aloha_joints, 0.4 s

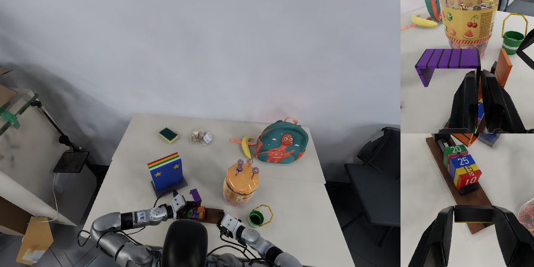R joints -76 -117 104 -43 54 -13 10, 206 -127 114, 49 66 -57, 86 -47 19, 36. L joints -71 78 -77 -40 -75 -1 8, 255 -6 153, 46 -84 -28, -88 -48 1, 4. Camera -78 -38 1030, 64 3 -77, 8 -100 3
[-1.233, 1.368, -1.345, -0.703, -1.309, -0.015, 0.140, 0.05, -1.322, -2.037, 1.821, -0.755, 0.951, -0.226, 0.181, 0.45]

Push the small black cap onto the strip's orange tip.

[-1.233, 1.368, -1.345, -0.703, -1.309, -0.015, 0.140, 0.00, -1.242, -1.924, 1.971, -0.819, 0.868, -0.563, -0.204, 0.00]
